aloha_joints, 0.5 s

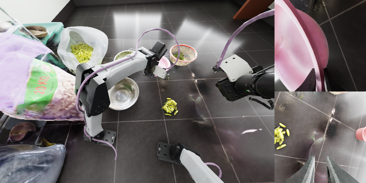R joints -14 74 90 -71 -1 -52, 297 -302 326, 56 -13 -82, 48 -75 45, 18. L joints -32 120 106 -47 -10 74, 455 -26 161, 49 -11 -86, -84 21 -50, 10. Camera 68 -12 604, 43 11 -89, 20 -98 -3
[-0.565, 2.101, 1.846, -0.815, -0.172, 1.288, 0.11, -0.243, 1.290, 1.565, -1.233, -0.010, -0.910, 0.20]

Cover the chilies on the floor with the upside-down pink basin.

[-0.567, 2.053, 1.856, -0.808, -0.185, 1.284, 0.04, -0.243, 1.290, 1.565, -1.233, -0.010, -0.910, 0.21]
